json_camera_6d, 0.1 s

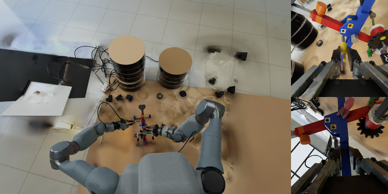R -5 248 1303, -86 -5 51, 8 97 23, 18. L -93 205 1354, 84 -9 53, 9 100 4, 13. Camera 1517, 0 -40 -92
{"right": {"position": [-0.005, 0.248, 1.303], "rotation": [0.503, -0.242, 0.830, 0.082, 0.969, 0.233], "gripper": 0.018}, "left": {"position": [-0.093, 0.205, 1.354], "rotation": [0.534, -0.014, -0.845, 0.086, 0.996, 0.038], "gripper": 0.013}}

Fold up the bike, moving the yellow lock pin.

{"right": {"position": [-0.006, 0.245, 1.302], "rotation": [0.504, -0.233, 0.832, 0.082, 0.972, 0.222], "gripper": 0.000}, "left": {"position": [-0.092, 0.202, 1.353], "rotation": [0.531, -0.035, -0.847, 0.087, 0.996, 0.013], "gripper": 0.000}}
